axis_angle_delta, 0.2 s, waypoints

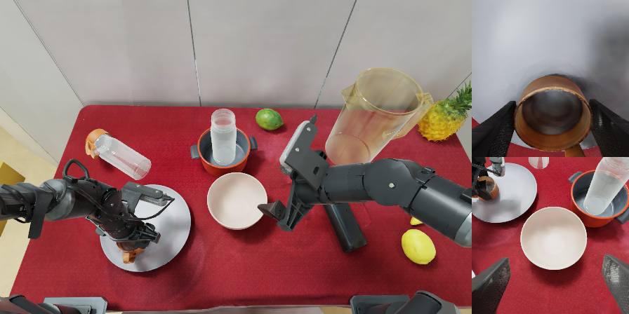R 228 -91 215, 32 56 -76, 86 -50 0, 90. L 184 226 42, 1 1 -100, -29 -96 -1, 68. Camera -2 -1 702, 53 -2 -85, -1 -100 2

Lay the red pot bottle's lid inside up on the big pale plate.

right rotation: 0.31 0.90 -0.30 0.1; gripper: 9.0
left position: 0.1 -0.1 -0.2; rotation: -0.53 -0.84 0.05 0.9; gripper: 5.5
